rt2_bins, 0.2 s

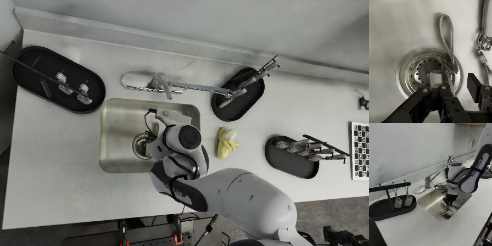R 518 -51 60, 5 0 -100, -26 -97 -1, 31. Camera 441 204 1018, 15 -36 -92, -4 -93 36

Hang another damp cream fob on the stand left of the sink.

0 128 128 128 128 128 128 166
